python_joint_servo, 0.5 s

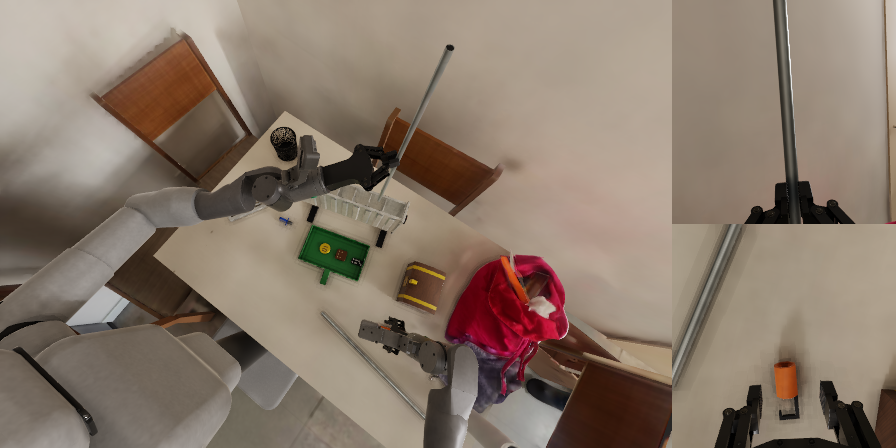R joints 76 74 -95 -92 9 -7 71, 354 -343 67, -8 26 -96, 93 35 2, 44. L joints -60 18 59 -83 -56 -3 7, 614 -107 447, 67 -68 32, -71 -70 0, 9. Camera 353 -161 871, 22 16 -96, 58 -81 0
right.servo_j([1.319, 1.283, -1.654, -1.602, 0.156, -0.113, 1.238])
right.gripper.move(0.044)
left.servo_j([-1.051, 0.311, 1.026, -1.446, -0.981, -0.052, 0.118])
left.gripper.move(0.009)

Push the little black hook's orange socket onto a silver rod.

right.servo_j([1.327, 1.269, -1.660, -1.580, 0.137, -0.151, 1.266])
left.gripper.move(0.000)
